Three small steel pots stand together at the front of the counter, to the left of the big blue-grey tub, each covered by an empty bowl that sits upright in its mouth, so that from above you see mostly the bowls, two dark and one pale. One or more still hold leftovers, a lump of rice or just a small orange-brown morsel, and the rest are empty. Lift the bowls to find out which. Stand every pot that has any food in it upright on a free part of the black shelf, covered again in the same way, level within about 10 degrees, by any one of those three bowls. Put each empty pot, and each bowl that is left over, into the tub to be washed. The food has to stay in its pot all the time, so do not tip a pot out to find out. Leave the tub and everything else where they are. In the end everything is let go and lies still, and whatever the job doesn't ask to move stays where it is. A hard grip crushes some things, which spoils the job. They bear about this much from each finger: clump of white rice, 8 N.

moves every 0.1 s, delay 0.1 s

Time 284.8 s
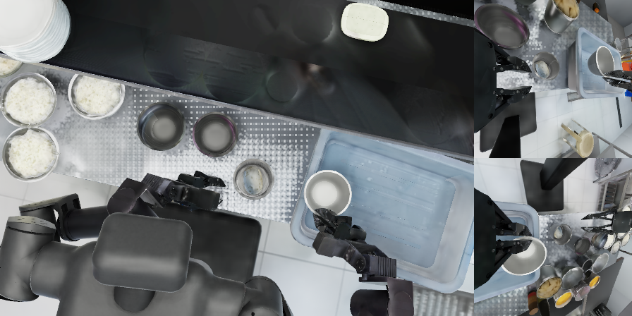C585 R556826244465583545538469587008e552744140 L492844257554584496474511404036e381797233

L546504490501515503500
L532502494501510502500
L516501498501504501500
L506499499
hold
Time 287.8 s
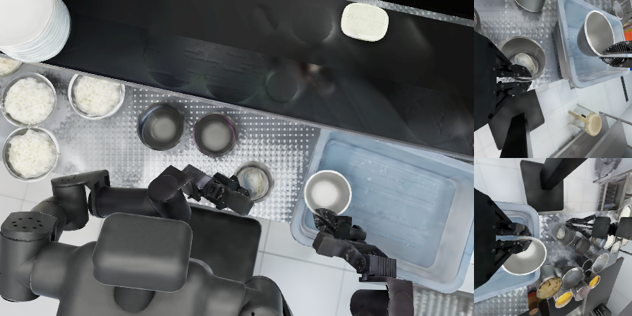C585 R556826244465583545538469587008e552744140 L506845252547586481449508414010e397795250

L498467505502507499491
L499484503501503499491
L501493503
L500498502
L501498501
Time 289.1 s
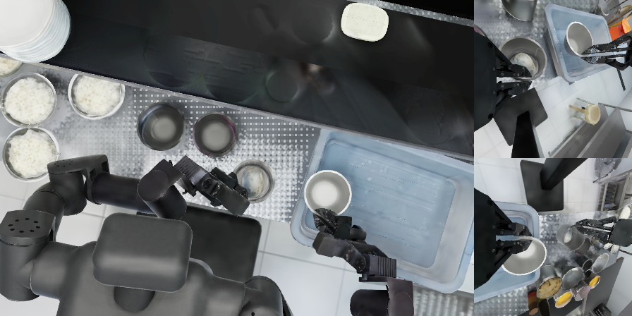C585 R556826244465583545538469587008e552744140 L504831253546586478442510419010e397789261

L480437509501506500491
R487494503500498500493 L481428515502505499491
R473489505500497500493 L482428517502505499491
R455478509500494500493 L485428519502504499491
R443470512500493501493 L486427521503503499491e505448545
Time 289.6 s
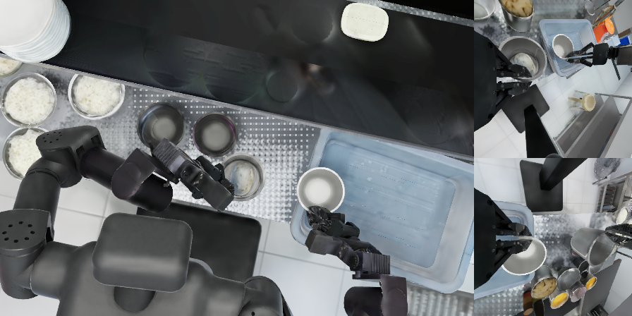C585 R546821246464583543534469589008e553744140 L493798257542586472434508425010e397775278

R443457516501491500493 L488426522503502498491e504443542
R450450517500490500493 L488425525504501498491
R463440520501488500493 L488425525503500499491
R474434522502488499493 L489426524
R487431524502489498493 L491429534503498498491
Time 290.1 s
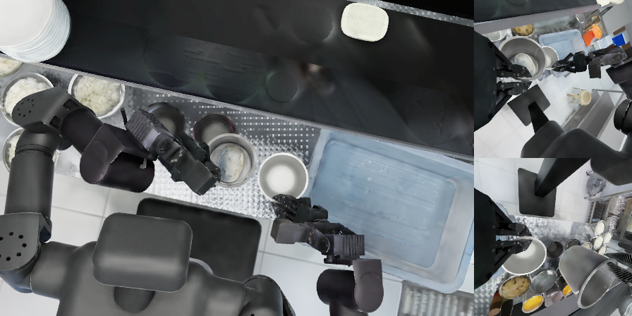C585 R524798253455582535520471594008e559744146 L487766264541586470431508428010e398752293

R492429525503488498493 L491434543503497498491
R497428526504488497493 L494453558501493499491
R498427526503489497493 L498469569501491499491
R497427526503490498493 L500491574500489500491
R497427526503490498493 L502502576500488500491e486486500
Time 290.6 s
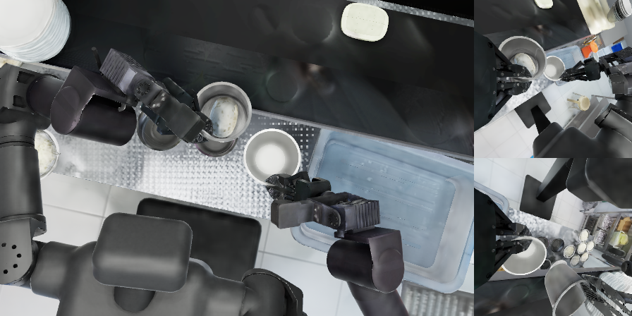C585 R518760264448582524498471596008e579737173 L484743293545586477438512422010e392733298

R497432523503491498493 L502509567499489500491e489486500
R497436522502492499493 L500507561499490501491
R498452516502495499493 L500516538499494501491
R499467512 L501525520500497500491
R499484506 L500526506e490503498
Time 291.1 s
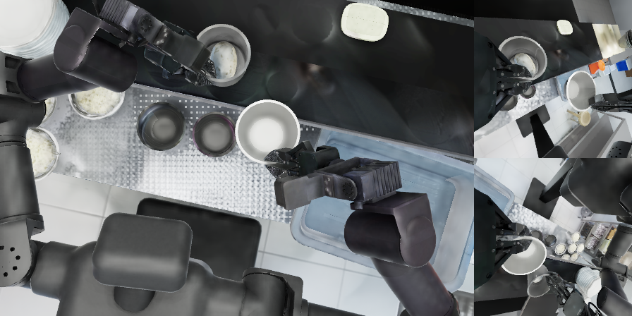C585 R516733272447583519486469594008e585718191 L486749317548586483448512415010e389730297

R501494503 L498522503e489498498
L496510503
L498503502
hold
hold
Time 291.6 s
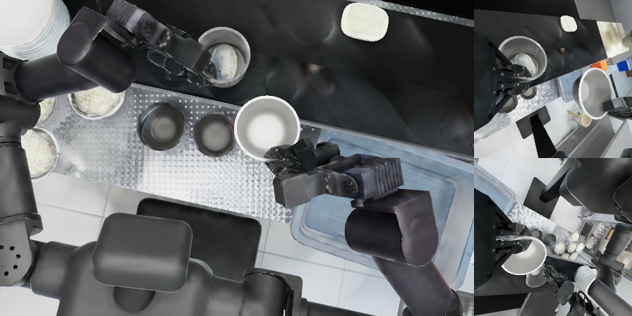C585 R516732273447583520486469594008e585716192 L486755318548586482448511415010e386731297

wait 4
L499500500500499501527
L500499500500499501527
L499487498500500500523
L499476496499500500508
R494500511 L494466495e495471500
R488500522 L489462493e489467498
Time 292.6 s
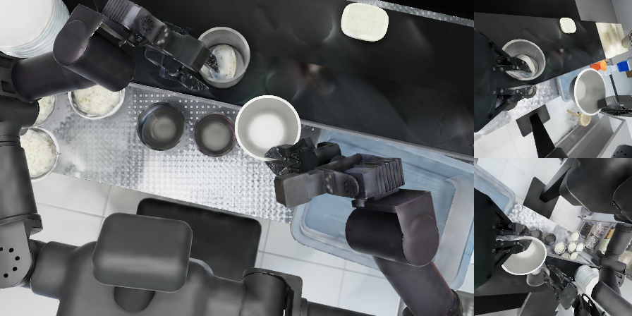C585 R515731274447582520487468594008e585714194 L485749317547586481448510415035e385727297

R478502538 L468474491
R472502550499498500493 L453488482
R469503555498497499493 L441497478
R468503557498498499493 L437500476
R469504554 L435501475e437500465
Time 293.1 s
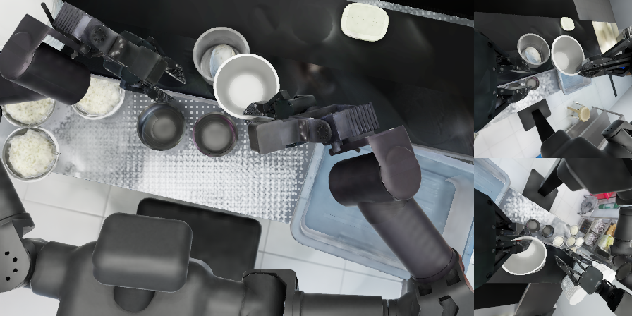C585 R502730300447582520485468594008e579699213 L462740306548586482448511415035e366721289

R471505550499498500493 L434501475e437498457
R479514536 L437499480
R485523525 L443500480
R493532512 L458501485
R497537503 L470502490
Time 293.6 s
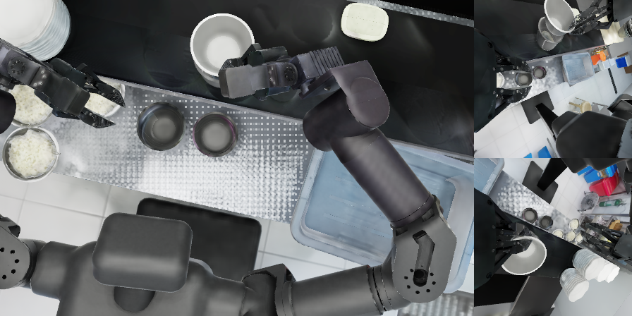C585 R493735316446582519484468593008e572692230 L436739296548586482448511415035e343722272

R499531498 L485502495
R499522497 L494501499
R499511499
R499505499 Le498496497
R500502499 Le498496497
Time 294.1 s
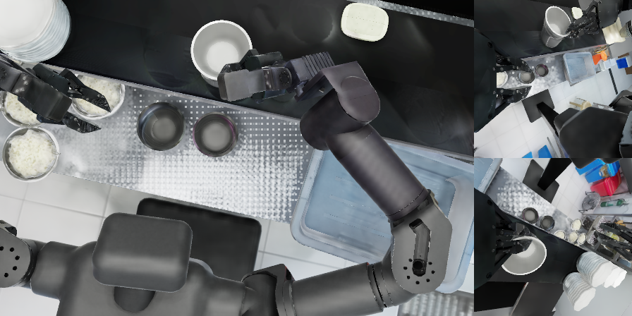C585 R493745316446582519484468594008e573695231 L431740293548586482449510415035e338722266

R500502499
R500502499
R499502500
hold
hold
hold
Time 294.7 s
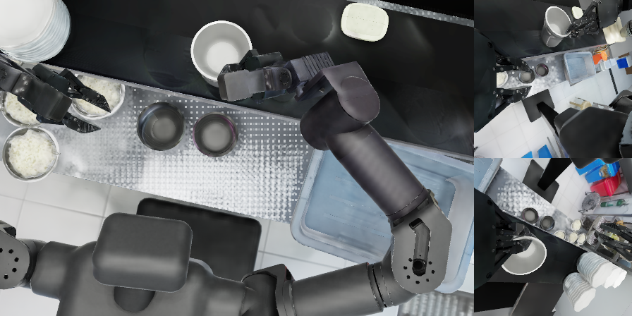C585 R493746316446582518484469594008e573696231 L431740294548586482449510415035e337721265

hold
R500500500500500500529
R500499499500500500529
R501486495500500500524
R502472491500500500509
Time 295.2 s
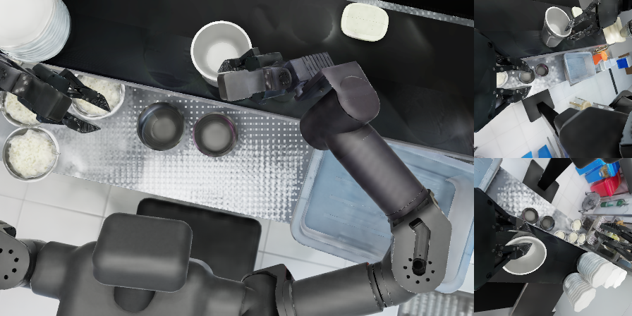C585 R493745316446583518484469594030e573695231 L431740294548586482449510415035e337721265

R499466481501498500500
R497469473501497500500
R490488454501493500500
R485503440501490500500
R485527442500491500500
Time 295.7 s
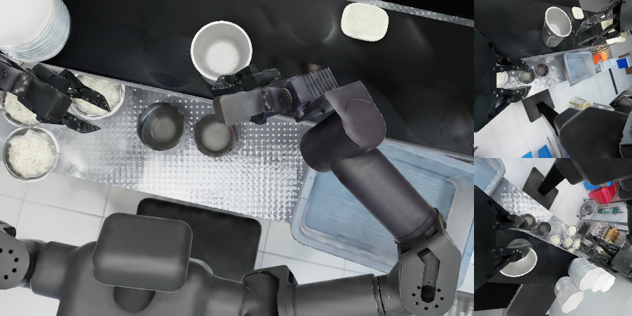C585 R490736300445583514477469592035e575694223 L431740294548586482449510415035e337721265

R488543453500494500500
R492562469499498500500
R495571482499501500500
R497576488497503500500
R497576489497503501500
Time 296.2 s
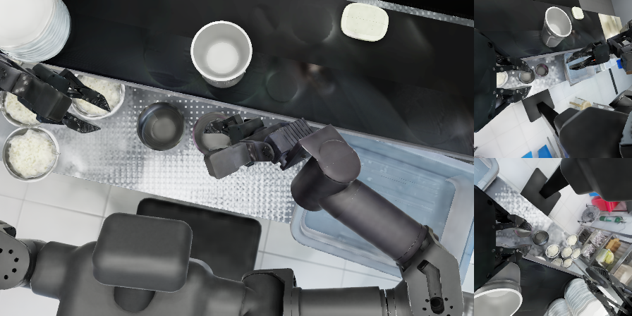C585 R485762285445582513472467590035e581704216 L431740294548586482449510415035e337721265

R497577491497503501500
R496577489497503501500
R496577489497503500500
R496577488496503500500
R496577490497506500500
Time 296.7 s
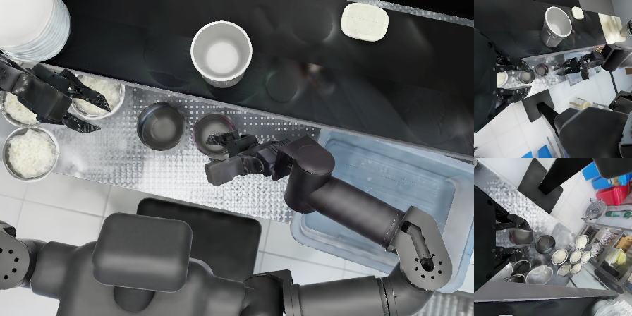C585 R483803283445582517478467592035e581716224 L431740294548586482449510415035e337721265

R496578491497510500500
R496575490497516500500
R496570492497521499500
R495550491497519500500
R494532493498514500500
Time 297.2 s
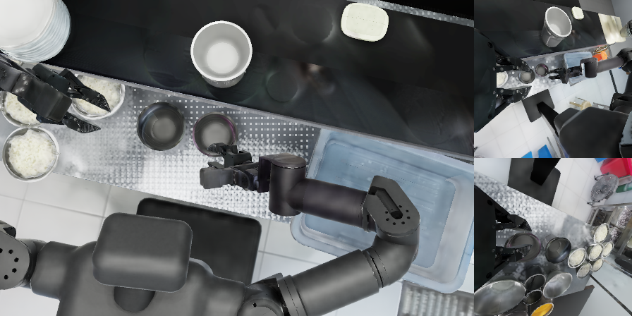C585 R482834283451582530503467594035e577728235 L431740294548586482449510415035e337721265

R497515497499507500500
R498505497
hold
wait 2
R501509504
R501518507
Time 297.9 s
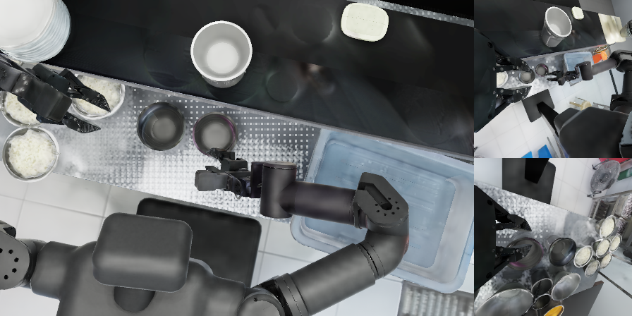C585 R480840282454582534512468594035e574735238 L431740294548586482449510415035e337721265

R500523508
R499524507
R499519505
R500513504
R499506503
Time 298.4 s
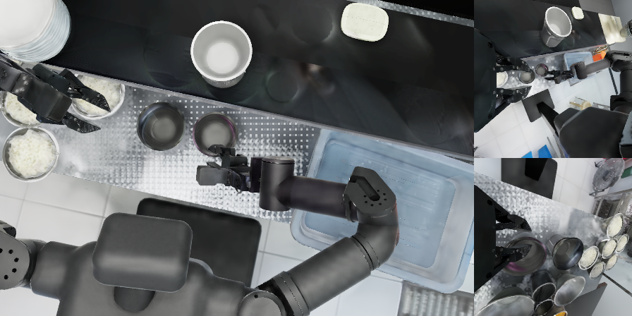C585 R481850285454582533512469594035e571740241 L431740294548586482449510415035e337721265

R499502501
hold
hold
hold
R500500500500500500464
R500500500500500500464
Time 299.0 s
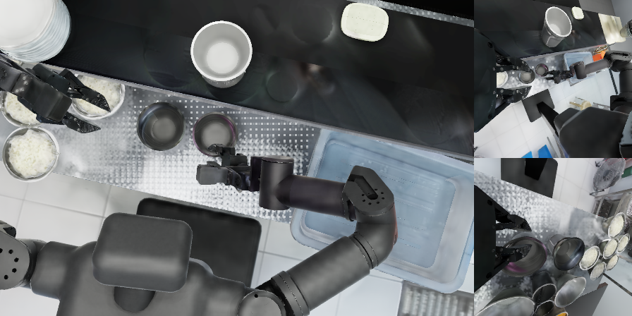C585 R481851286454582533512469594026e571741241 L431740294548586482449510415035e337721265

R500499500500500500474
R500499500500500500493
R500500500499500500493
R500500500499500500493
R500487501
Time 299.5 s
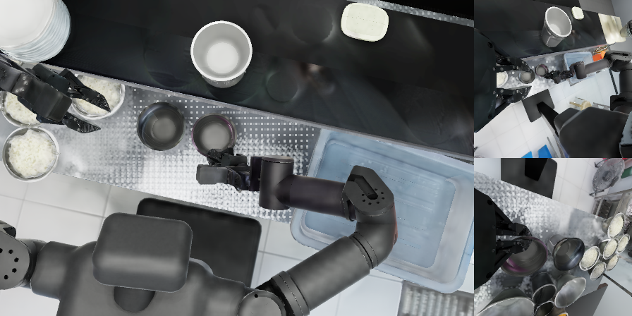C585 R480851285454583533512469594007e571740241 L431740294548586482449510415035e337721265

R500474501
R503461500
R507454499
R522463492
R534475484
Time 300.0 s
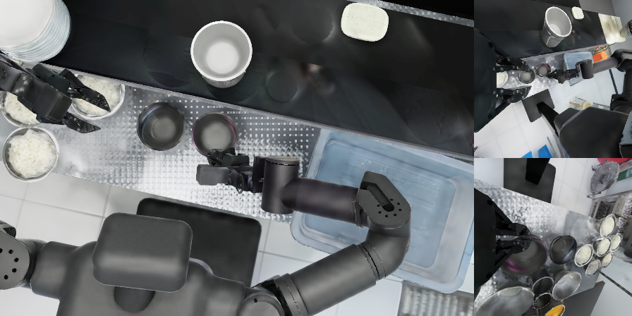C585 R484834283454582533511469594007e577732230 L431740294548586482449510415035e337721265

R549488473
R554490468
R559492466
R558491467500503501493
R552491471500504501493
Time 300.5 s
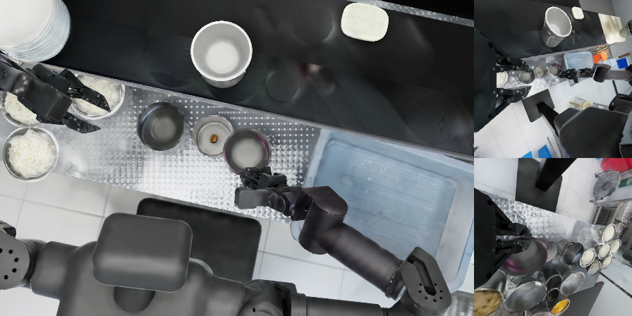C585 R510829267454583531509469595007e584730192 L431740294548586482449510415035e337721265

R549492474500504501494
R538494482
R529498488
R513499494
R506500498
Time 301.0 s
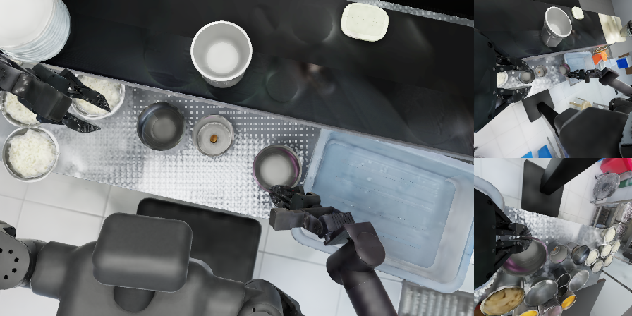C585 R526826259454583533512469594007e576735163 L431740294548586482449510415035e338721266

hold
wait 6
L513504497500496500500
L525509495500491500500
L535527491501492501500
L539543490501492500500
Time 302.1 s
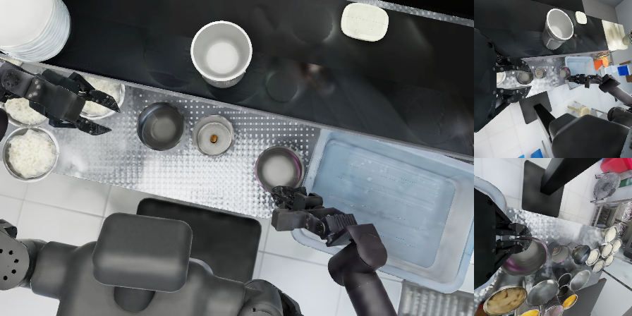C585 R527826258454583533513469594007e575735162 L437743293549586487458511410035e340721268

L535558488499496501500
L528563489
L525567489498500501500
L523569489
L523569488497501501500
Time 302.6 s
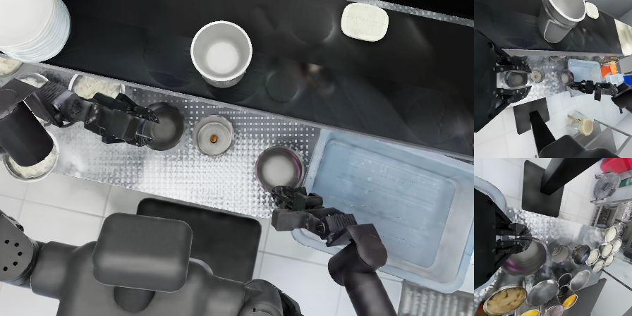C585 R527826258454583533513469594007e575735162 L453771292550586493465513407035e347732276

L524569486497501501500
L524569486497501501500e518541503
L524568486497501500500e519542501
L525569485497500500500
L524569485496499501500
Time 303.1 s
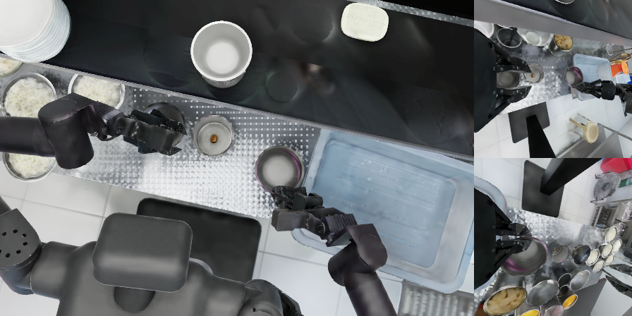C585 R527826258454583533513469594007e575735162 L467807289551586494466513407035e356751278

L526568485497499501500
L526568486498499500500
L524562485497499500500
L521558487497498501500
L517542490e519526490
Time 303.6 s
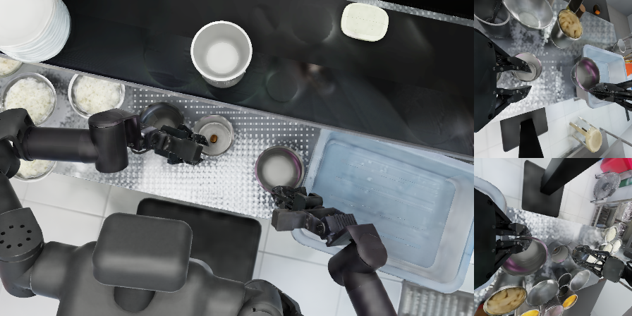C585 R527826258454583533513469594007e575735162 L479839286551586495470512405035e366766276

L512529491e514520491
L507514493
L503504496
L501500498
hold
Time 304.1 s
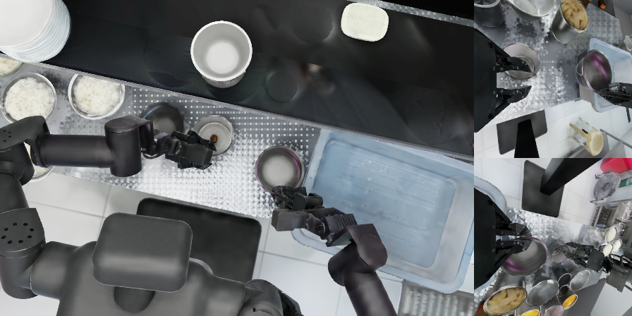C585 R527826258454583533513469594007e575735162 L482846284550586493469510405035e370772274

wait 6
L497510503
L493520506
L491529505
L494532504
L497525502
L498517500
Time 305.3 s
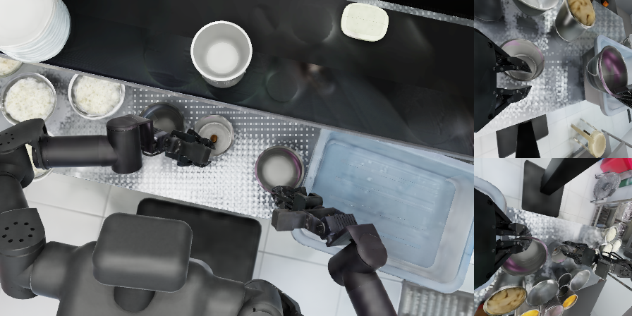C585 R527826258454583533513469594007e575735162 L480857286551586493469510405035e370774272

L500508500
L500504500
hold
hold
hold
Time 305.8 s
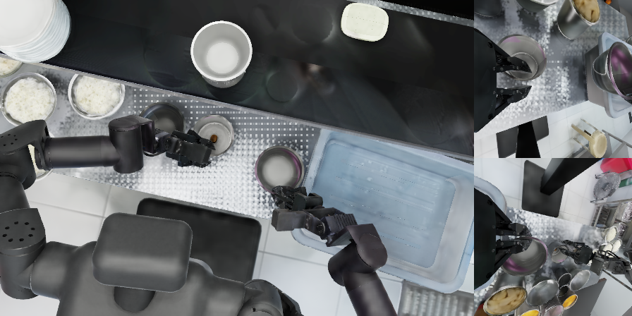C585 R527826258454583533513469594007e575735162 L480859286550586493469510405035e371775272

L499500500500499500465
L499500500500499500465
L499500500500500500475
L500499501501500500491
L500499501500500500491
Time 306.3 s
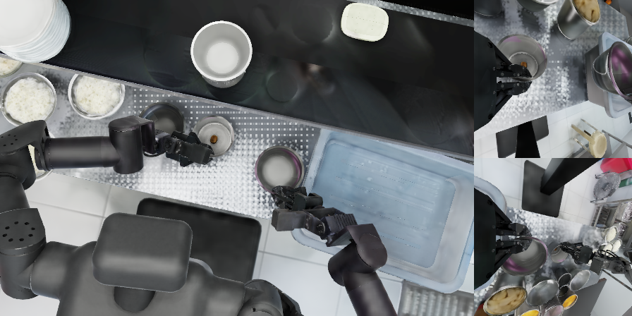C585 R527826258454583533513469594007e575735162 L480859286550586493470510405010e371774271

L500499500500500500491
L500488501
L500477501
L501463499
L500456496
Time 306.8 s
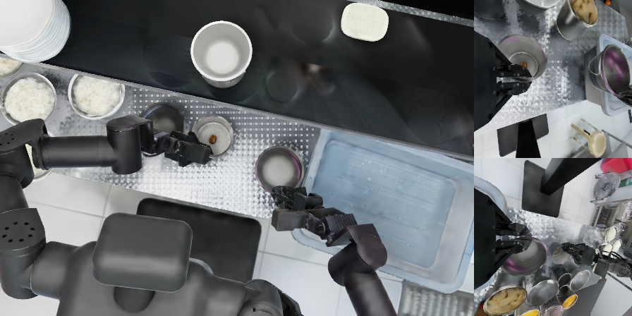C585 R527826258454583533513469594007e575735162 L479852285550587493470510405010e369773272

L498464487501503499491
L496475481501504499491
L489483469500506500491
L487483461500508500491
L487488467500508500491
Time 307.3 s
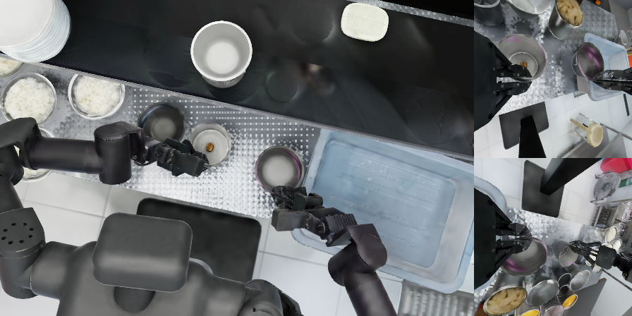C585 R527826258454583533513469594007e575735162 L476839273550586489462510408010e365769273

L490492477500507500491e490497495
L494497490500504500491e495500496
L499499495
hold
hold
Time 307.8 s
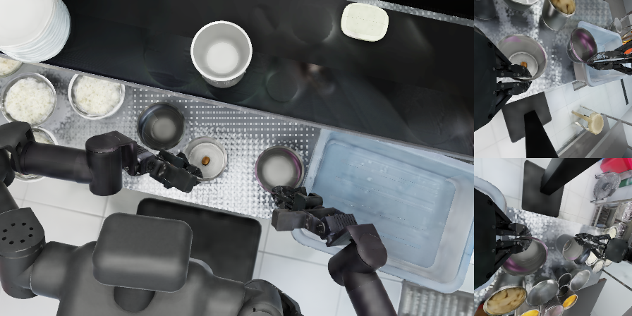C585 R527826258454583533513469594007e575735162 L473837268549586486457510411010e360765272

hold
R493489500500499500494 L495486501500504500491
R486478501500497500494 L489472502500509500491
R476458505501496500494 L482450508502515500491
R472444507501496500494 L477437512502518500491
R471434508503496500494 L477429517503516499491
R476433508503497499494 L477429519503513499491
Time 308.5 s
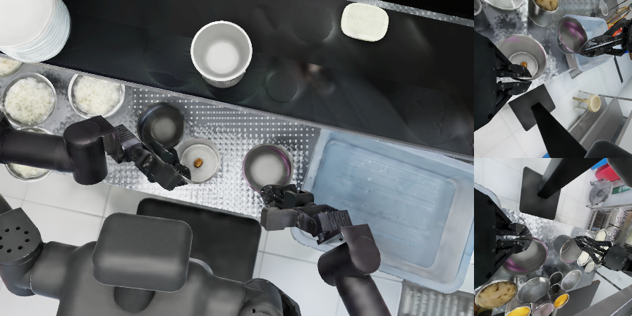C585 R515806259452583529508471595007e575735161 L464813267543586472435508425010e354753275

R480432508503498499494 L479428518503510499491e484470498
R483430509503498499494 L481428519503508499491e488475498
R486430509503498498494 L483428516503506498491
R488429510505498497494 L484428517503504499491
R488429510505499497494 L484427518503503499491
